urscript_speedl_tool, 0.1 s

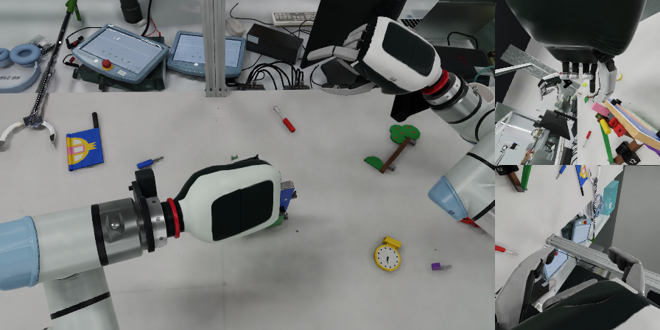R 170 445 497, -79 52 32, -53 -85 7, 72, tips 32 91 211, 32 175 208, 11 102 144, -14 105 142, -31 108 141. L 26 534 288, 10 68 73, 98 -21 6, 18, tips -28 103 208, -31 136 210, -15 98 148, 10 103 143, 26 109 141. Camera 804, 4 85 52, 100 -4 0

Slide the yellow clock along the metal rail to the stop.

speedl(in_tool([0.119, -0.118, 0.026, 0.67, -0.35, -1.15]), a=5) # right
rq_move(41) # right
set_thumb([0.000, 0.000, 0.000]) # right
set_index([0.000, 0.000, 0.000]) # right
set_middle([0.000, 0.000, 0.000]) # right
set_ring([0.000, 0.000, 0.000]) # right
set_little([0.000, 0.000, 0.000]) # right
speedl(in_tool([0.032, 0.005, -0.046, -0.06, 0.01, -0.05]), a=5) # left
rq_move(186) # left
set_thumb([0.000, 0.000, 0.000]) # left
set_index([0.000, 0.000, 0.000]) # left
set_middle([0.000, 0.000, 0.000]) # left
set_ring([0.000, 0.000, 0.000]) # left
set_little([0.000, 0.000, 0.000]) # left
